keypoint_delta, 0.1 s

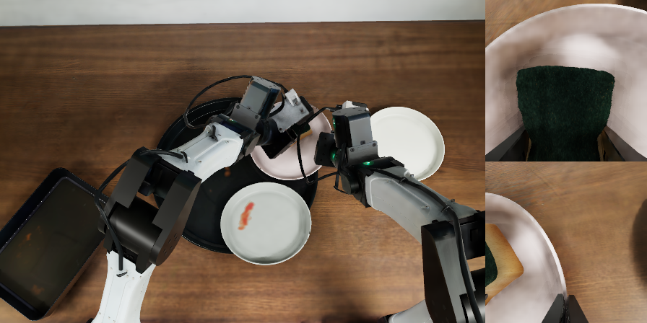R 195 840 385, -2 78 63, 99 12 -12, 3. L 105 862 417, 58 74 35, 54 -2 -84, 45. Camera 901, 1 93 37, 100 -1 0

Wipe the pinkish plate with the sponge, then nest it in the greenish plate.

R500500500504501499496499501 L496513477495505493501509486
